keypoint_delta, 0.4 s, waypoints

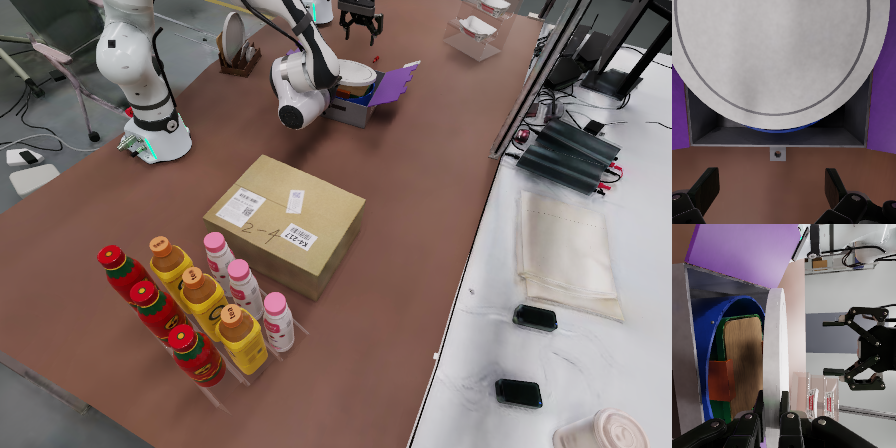R 46 682 1091, 34 24 91, 9 -97 22, 14. L 123 654 1297, 0 100 1, -93 0 36, 84. Camera 841, 5 80 59, 100 -6 0

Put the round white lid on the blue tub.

R499499498502486503500512497 L501501500494499501502500497
